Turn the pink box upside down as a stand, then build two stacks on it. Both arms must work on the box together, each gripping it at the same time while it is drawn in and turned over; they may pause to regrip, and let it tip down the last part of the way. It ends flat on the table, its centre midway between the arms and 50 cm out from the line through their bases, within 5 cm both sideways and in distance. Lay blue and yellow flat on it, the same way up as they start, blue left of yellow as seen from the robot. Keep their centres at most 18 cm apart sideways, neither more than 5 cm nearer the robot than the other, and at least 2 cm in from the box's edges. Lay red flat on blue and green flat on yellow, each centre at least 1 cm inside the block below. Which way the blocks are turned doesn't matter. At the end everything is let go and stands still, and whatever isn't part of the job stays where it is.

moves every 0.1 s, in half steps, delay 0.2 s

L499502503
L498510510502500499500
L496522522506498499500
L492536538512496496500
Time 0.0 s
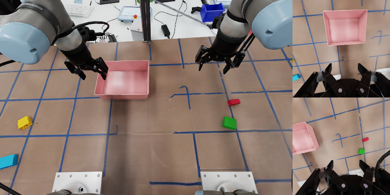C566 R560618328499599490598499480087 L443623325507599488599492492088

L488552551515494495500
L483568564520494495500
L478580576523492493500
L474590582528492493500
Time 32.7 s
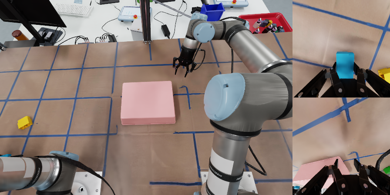C566 R551684368481588457592501462057 L300689245500600500474500596057

R747516427528580466500
R689514436520562474500
R685514418520566474500
R679514403520568474500
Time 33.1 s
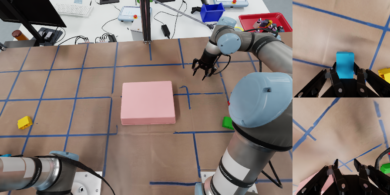C566 R580686363483595473576495435057 L300689245500600500474500596057

R684516380523574470500
R680516364523578470500
R665514356523576470500
R641514357520570474500
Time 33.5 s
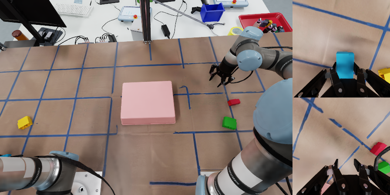C566 R601688351488598486554495416057 L300689245500600500474500596057

R615512368517562476500
R587510389515550481500
R561508416511538486500
R537506445506524490500
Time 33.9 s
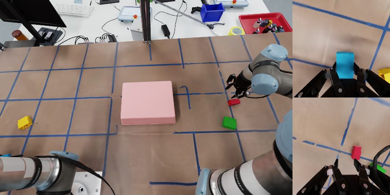C566 R618689335496600497528498404057 L300689245500600500474500596057

R520504468504514494500
R510504484501508497500
R504502491
R502502495
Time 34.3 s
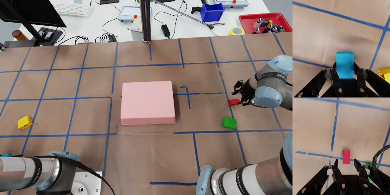C566 R622689329500600500518500402057 L300689245500600500474500596057

hold
hold
hold
hold
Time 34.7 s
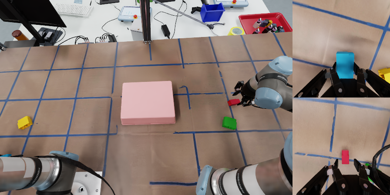C566 R623690328500600500517500401057 L300689245500600500474500596057

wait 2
L501498506
L505496522500506500490
L509494549500514500490
L517490583500522500490
L530486617500532500490
L547484651500542500490
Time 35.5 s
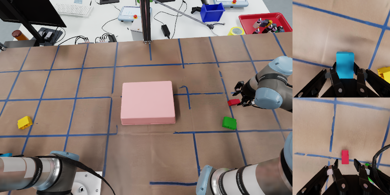C566 R623690328500600500517500401057 L301689248500600500477500597057

L567480681500550500490
L591476707500560500490
L620472729500566500490
L600478680500554500490
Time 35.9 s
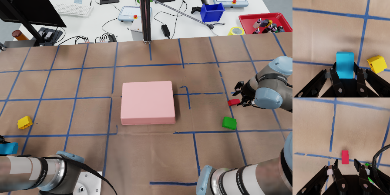C566 R623690328500600500517500401057 L307687267500600500494500600057

L626476692500558500490
L656474699500562500490
L631478658500550500490
L668474673500558500490
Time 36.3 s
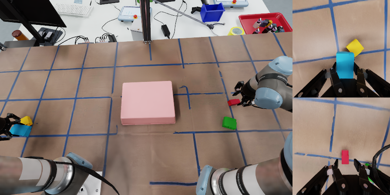C566 R623690328500600500517500401057 L321684291500600500519500598057

L705470679500566500490
L670476642498554501490
L713472650498562501490
L749470648498568501490
